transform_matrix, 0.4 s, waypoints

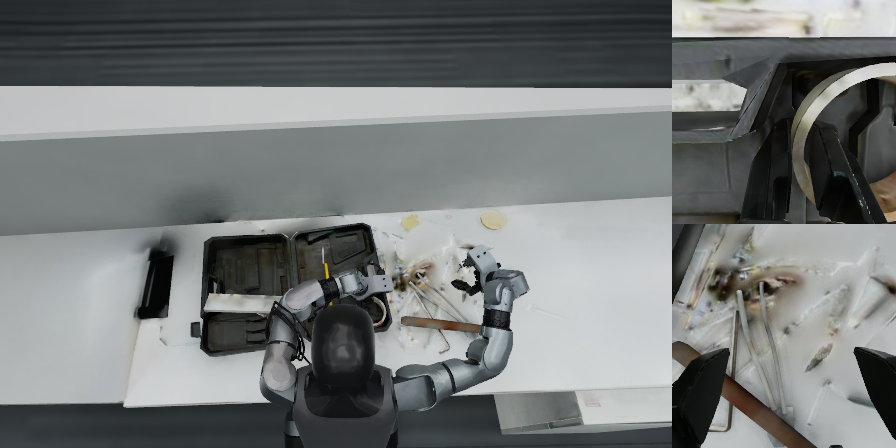R 311 -334 167, 46 30 -84, 50 -87 -4, 82. L 288 -81 29, 3 -36 -93, -99 -14 2, 11. Camera -117 32 1144, 51 0 -86, 2 -100 2
right matrix: 0.738 0.496 0.458 0.311 0.394 -0.867 0.304 -0.334 0.548 -0.044 -0.836 0.167; gripper: 0.082
left matrix: 0.141 -0.990 0.030 0.288 -0.920 -0.142 -0.365 -0.081 0.365 0.024 -0.931 0.029; gripper: 0.011

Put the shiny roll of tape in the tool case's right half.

right matrix: 0.738 0.496 0.458 0.311 0.395 -0.867 0.304 -0.334 0.548 -0.043 -0.835 0.167
left matrix: 0.141 -0.990 0.030 0.288 -0.921 -0.142 -0.363 -0.081 0.363 0.023 -0.931 0.029; gripper: 0.026
